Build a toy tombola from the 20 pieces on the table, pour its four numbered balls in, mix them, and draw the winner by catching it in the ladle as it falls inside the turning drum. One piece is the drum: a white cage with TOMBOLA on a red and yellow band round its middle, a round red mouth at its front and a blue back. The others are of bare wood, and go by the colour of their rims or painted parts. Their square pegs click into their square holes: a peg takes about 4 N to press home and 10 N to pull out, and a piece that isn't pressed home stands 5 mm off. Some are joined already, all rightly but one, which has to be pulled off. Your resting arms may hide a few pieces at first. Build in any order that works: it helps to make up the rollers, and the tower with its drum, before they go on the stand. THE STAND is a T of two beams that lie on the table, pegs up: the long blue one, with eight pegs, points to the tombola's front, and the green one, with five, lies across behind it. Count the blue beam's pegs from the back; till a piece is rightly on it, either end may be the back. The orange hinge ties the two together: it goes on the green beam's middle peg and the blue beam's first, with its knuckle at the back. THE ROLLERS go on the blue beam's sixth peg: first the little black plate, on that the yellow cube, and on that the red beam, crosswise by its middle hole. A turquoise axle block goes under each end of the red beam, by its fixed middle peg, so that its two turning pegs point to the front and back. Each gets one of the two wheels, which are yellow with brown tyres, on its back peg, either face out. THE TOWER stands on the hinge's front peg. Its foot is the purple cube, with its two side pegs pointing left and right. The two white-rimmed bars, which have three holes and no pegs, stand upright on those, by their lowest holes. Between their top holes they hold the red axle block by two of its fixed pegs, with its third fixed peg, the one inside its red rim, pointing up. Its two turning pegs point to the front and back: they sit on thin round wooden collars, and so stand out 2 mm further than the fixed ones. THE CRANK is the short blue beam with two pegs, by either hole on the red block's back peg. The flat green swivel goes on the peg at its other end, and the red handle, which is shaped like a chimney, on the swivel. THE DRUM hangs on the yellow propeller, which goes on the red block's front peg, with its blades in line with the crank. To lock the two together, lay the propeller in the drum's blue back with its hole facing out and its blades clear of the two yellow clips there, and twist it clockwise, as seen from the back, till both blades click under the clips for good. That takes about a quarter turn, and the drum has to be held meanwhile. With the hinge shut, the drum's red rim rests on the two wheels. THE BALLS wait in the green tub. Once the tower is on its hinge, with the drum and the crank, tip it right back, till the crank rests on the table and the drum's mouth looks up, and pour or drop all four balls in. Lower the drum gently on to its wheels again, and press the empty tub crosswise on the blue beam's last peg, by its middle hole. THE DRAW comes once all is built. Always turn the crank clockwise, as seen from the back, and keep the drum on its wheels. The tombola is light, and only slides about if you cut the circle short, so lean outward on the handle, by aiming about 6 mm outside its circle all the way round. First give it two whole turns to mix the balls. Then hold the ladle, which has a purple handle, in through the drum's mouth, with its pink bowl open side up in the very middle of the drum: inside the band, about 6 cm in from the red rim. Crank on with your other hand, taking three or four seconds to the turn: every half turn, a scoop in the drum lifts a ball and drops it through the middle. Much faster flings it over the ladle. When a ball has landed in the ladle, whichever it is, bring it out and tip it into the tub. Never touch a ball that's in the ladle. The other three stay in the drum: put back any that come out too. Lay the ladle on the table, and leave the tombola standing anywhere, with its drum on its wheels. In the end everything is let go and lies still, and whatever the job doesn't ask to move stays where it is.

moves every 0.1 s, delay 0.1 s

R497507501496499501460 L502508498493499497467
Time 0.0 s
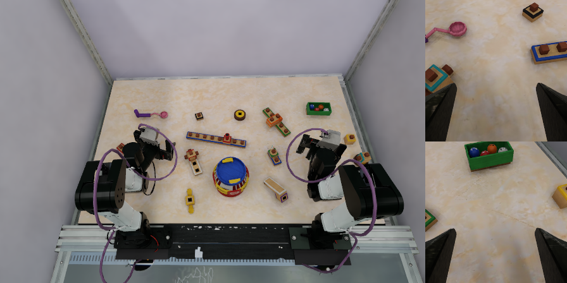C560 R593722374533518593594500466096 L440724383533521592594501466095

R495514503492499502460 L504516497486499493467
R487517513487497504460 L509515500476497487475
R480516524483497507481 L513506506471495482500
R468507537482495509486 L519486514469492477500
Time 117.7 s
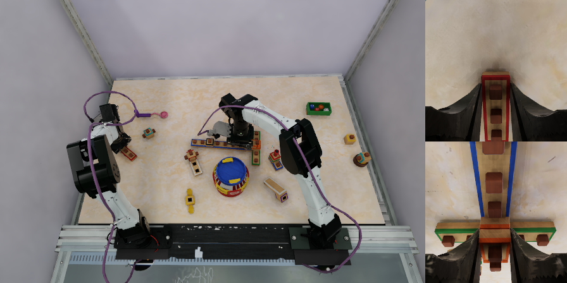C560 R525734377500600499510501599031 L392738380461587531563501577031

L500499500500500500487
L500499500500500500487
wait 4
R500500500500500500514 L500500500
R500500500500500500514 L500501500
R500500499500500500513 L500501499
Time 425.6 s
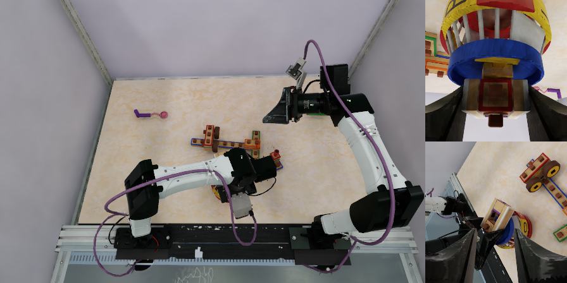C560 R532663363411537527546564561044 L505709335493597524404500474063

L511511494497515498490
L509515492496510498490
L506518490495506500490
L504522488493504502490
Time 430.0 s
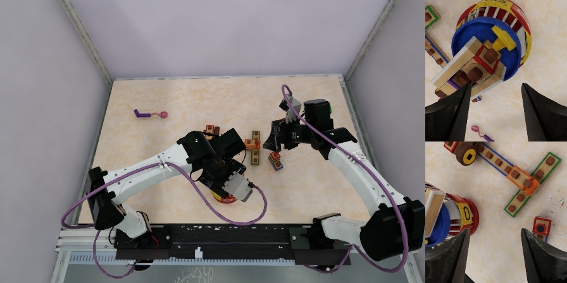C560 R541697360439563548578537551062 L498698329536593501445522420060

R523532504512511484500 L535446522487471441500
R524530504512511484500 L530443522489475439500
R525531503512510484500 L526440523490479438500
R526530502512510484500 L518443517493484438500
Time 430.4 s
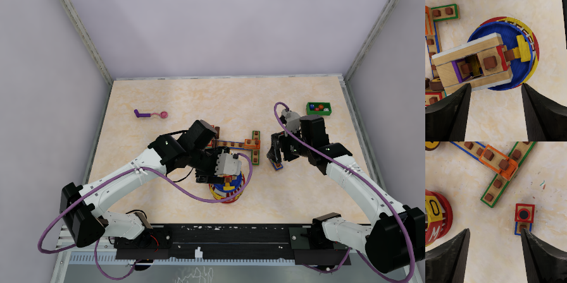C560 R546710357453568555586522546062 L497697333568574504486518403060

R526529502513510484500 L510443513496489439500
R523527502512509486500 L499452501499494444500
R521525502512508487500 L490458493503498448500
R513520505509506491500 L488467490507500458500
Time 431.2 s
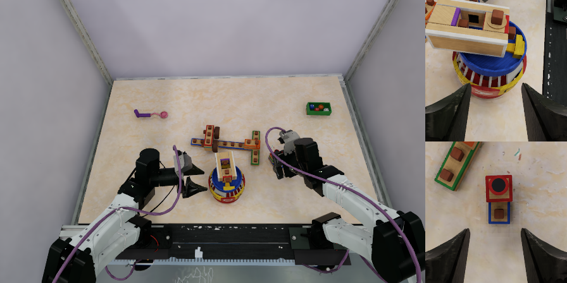C560 R554727352470571564592503539062 L485706329596521517520487403060

R503505503502501497500 L505468506515502492500
R502503504502501498500 L506467507515501492500
R502503503502501498500 L506468508515501493500
R502503503502501498500 L506468508515501493500
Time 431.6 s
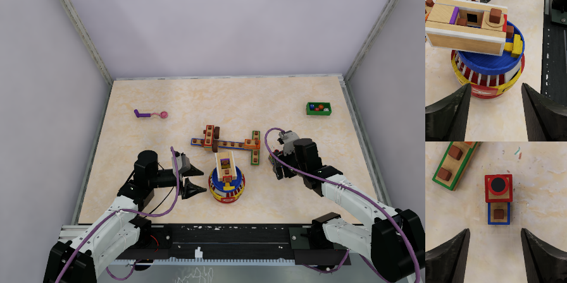C560 R554728352470571564592503539062 L485706329596521517520486403060

R503503503502501498500 L506468508515501493500
R503503502501501498500 L506468508515501493500
R502502502 L506468508515501493500
L506469508515501493500
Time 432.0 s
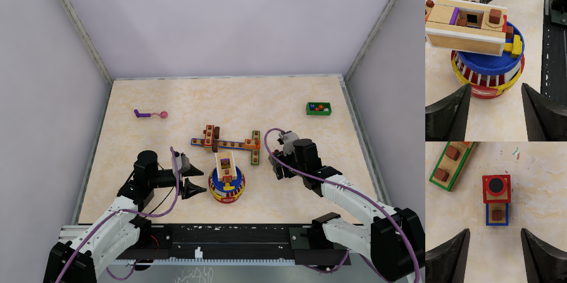C560 R555728353471571565592502539062 L485705329597520517520487403060

L506472507513502494500
L505477506511502495500
L504481505509501496500
L503485504507501497500
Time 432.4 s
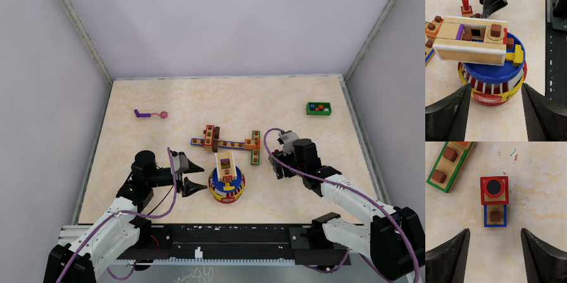C560 R555728353472570565592501538062 L486700331597514518519495402060

L502491503504500498500
L501496501
hold
L500502499
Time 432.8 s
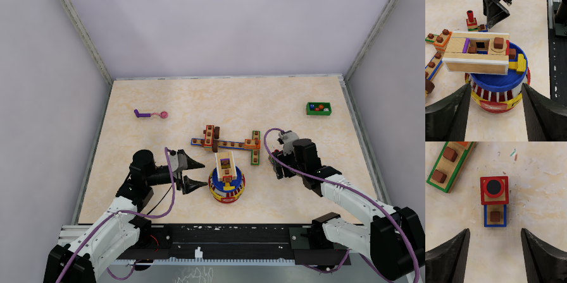C560 R555729353472570565592501538062 L486697332598511519519499402060

L499503500
L499503500
L499503500
L500502500
L499502500
L499502500
L499502500
L500503499
R497500507503501501500 L500502499
R495501514505501502500 L500502499
R493511518505501502500 L499502500
R493518521505501502500 L499502500
R495519514502501501500
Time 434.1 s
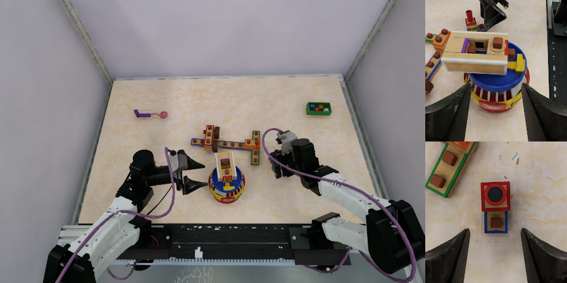C560 R554732355472570565592501539062 L486697331598511518519499402060

R497514508501501500500
R498503506502501501482
R499499505502501501482
R500499503502501500481
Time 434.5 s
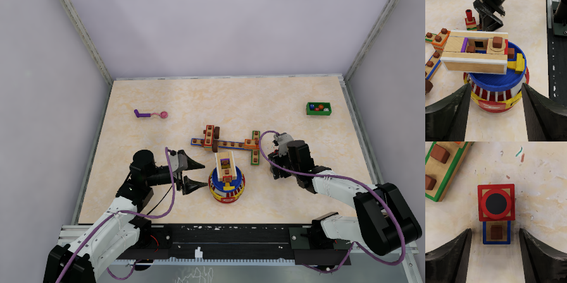C560 R553737356472572564592501539051 L486697331598511518519498402060

R501500502501501500493
R501500502501501500495
R501499503
R501499503
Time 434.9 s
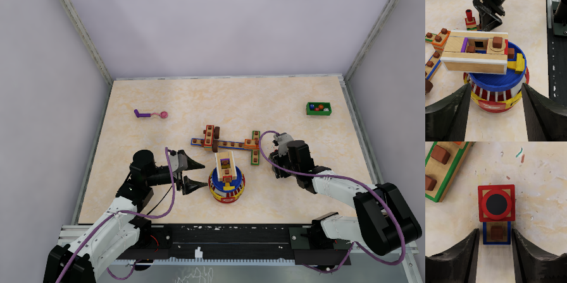C560 R553737356472571564592501539039 L486697331598511518519498402060

R501499503
R501500503501501500479
R501499502501501500479
R501499502501501500485
R501499501500501500487
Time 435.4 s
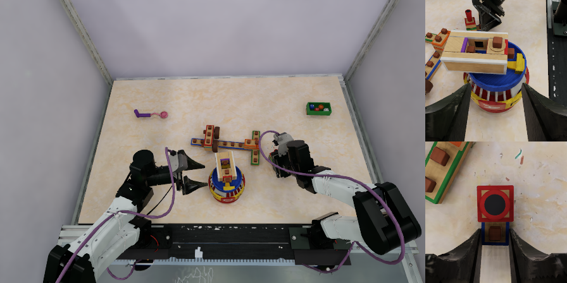C560 R553737357473571565592500539031 L486697331598511518519498402060

R500499501500501501487
R500499501500500501487
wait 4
R501500497498500499490
R502500495497500498490
R504495491494501497490
R506489488491501497490
R506472485490505496490
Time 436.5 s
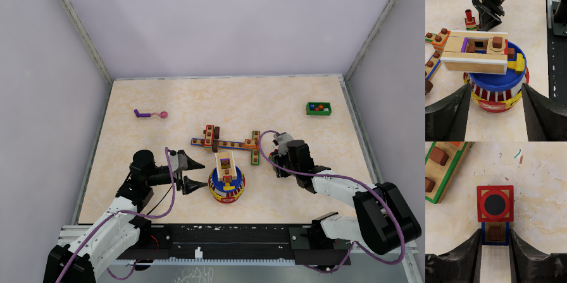C560 R554737356473572564592500539031 L486697331598511518519498402060

R505456486490509497490
R493440491494515498490
R482435492496520499490
R470441488498522500490
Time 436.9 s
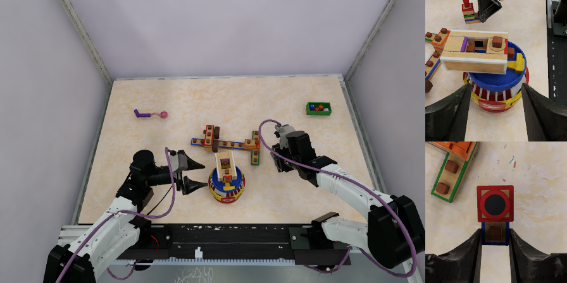C560 R551723356477574563595501533031 L486698331598512518519498402060

R467448485499524501490
R465455482502524502490
R464459481504524502490
R463460478508522505490
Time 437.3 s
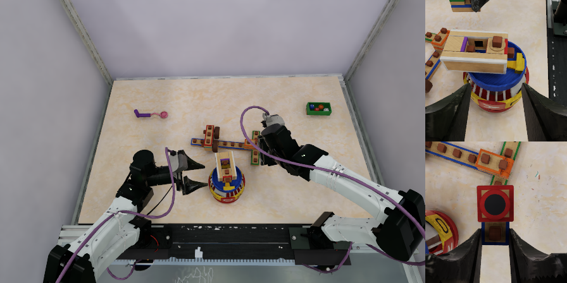C560 R534705353482572567598505521031 L486698331598512518519498402060

R463459478511521507490
R463461475514519510490
R461462473516518512490
R462470470515514513490
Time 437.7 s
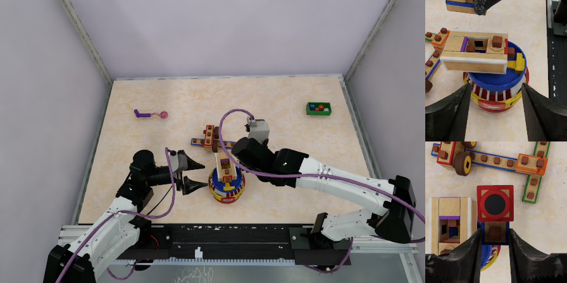C560 R516694344482564575598514512031 L486698331598512518519498402060

R463477468515510514490
R479493479510506508490
R492504490507503503490
R503507501504503499490
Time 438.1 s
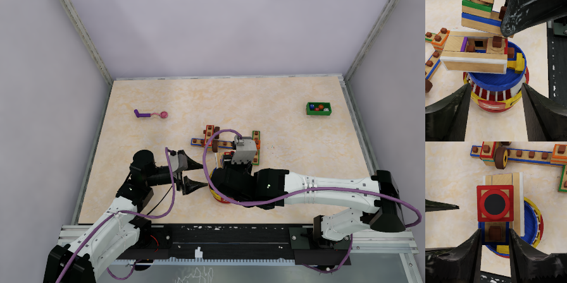C560 R502690332476554581596524512031 L486698331598512518519498402060

R510509504504503496490
R510505504503503496490
R509502504504503496490
R508500504504503497490
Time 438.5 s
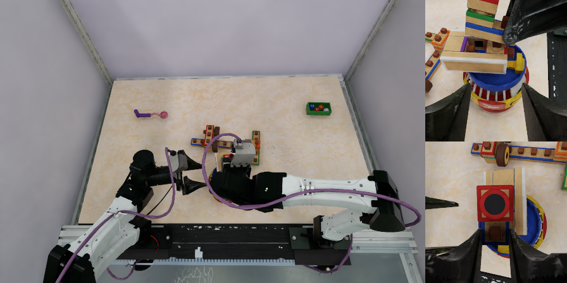C560 R502692332476554581596524512031 L486698331598512518519498402060

R508499504504503497490
R509500504503503497490
R509500504503503496490
R509500504503503496490
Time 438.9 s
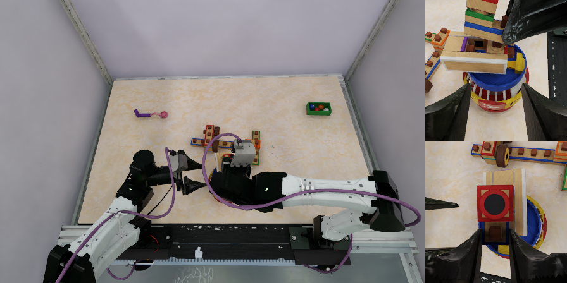C560 R502692332477553581596524512031 L486698331598512518519498402060

R507500502502502497490
R506501501501501497490
R504502500
R503502500
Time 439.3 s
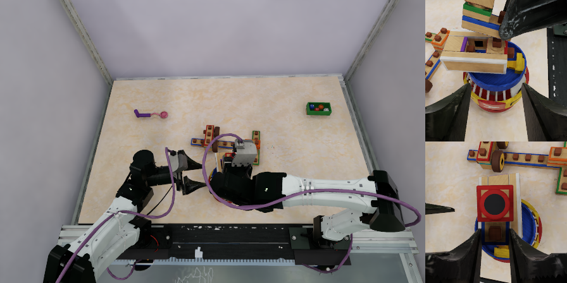C560 R504692333479552583597522510031 L486698331598512518519498402060

R501502499
hold
hold
hold
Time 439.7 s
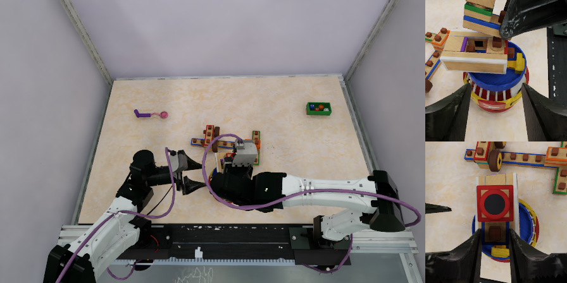C560 R504692333480552583597521510031 L486698331598512518519498402060

hold
R499502500
R498503501500501501490
R498504502
R496504502
R496504502
R495503502
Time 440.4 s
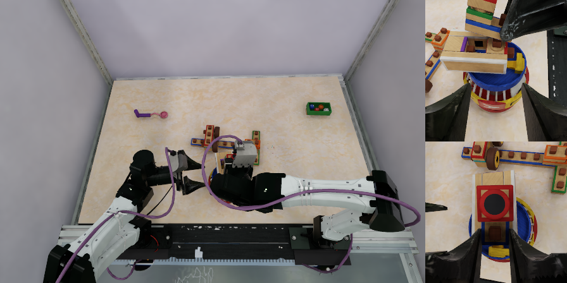C560 R505694333481553583598519510031 L486698331598512518519498402060

R495501502
R494500503
R495500503
R495500502
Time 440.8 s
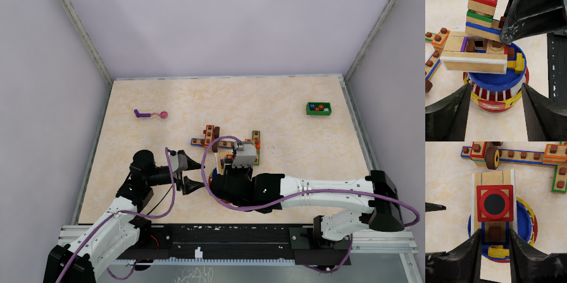C560 R505695333481552583598520510031 L486698331598512518519498402060

R496500502
R496500502
R496500502
R497501502
